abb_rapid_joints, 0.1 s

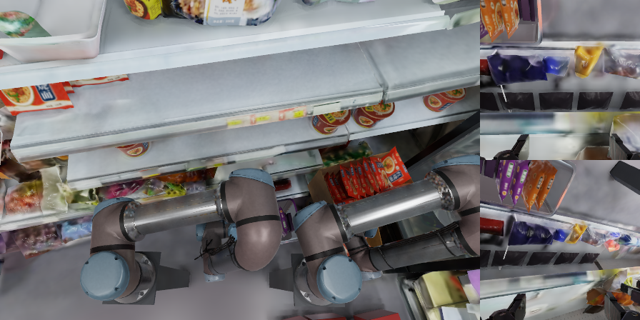R joints 16 -19 142 -172 -56 -117, 308 -347 701, 41 67 -62, -59 71 38, 87. L joints 9 -17 128 -196 -53 -95, 340 10 660, 59 16 -79, -22 97 4, 88. Camera -11 -29 1934, 41 -1 -91, 1 -100 2
T_ROB_R: MoveAbsJ [15.8,-18.6,141.5,-172.4,-55.8,-116.7], vmax, fine, tool0;
T_ROB_R: g_MoveTo 87.2;
T_ROB_L: MoveAbsJ [8.6,-16.6,128.0,-196.0,-53.3,-94.8], vmax, fine, tool0;
T_ROB_L: g_MoveTo 87.6;

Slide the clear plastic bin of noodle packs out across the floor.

T_ROB_R: MoveAbsJ [15.3,-13.8,139.5,-175.3,-55.9,-117.5], vmax, fine, tool0;
T_ROB_R: g_MoveTo 82.6;
T_ROB_L: MoveAbsJ [8.4,-12.7,125.2,-197.9,-53.8,-95.1], vmax, fine, tool0;
T_ROB_L: g_MoveTo 82.6;
